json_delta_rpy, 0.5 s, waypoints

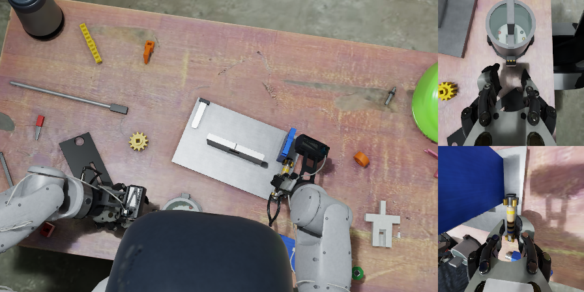R 319 -146 29, 33 24 -91, -21 -93 -32, 23. L 197 171 48, -1 -70 -71, -100 1 1, 42. Camera 181 -15 1303, 15 2 -99, 15 -99 0

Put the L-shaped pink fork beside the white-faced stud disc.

{"right": {"position": {"x": -7.9, "y": -4.8, "z": 20.0}, "rotation": {"roll": 0.0, "pitch": 0.1, "yaw": 0.1}, "grip": 0.18}, "left": {"rotation": {"roll": 0.0, "pitch": -0.1, "yaw": 0.0}}}
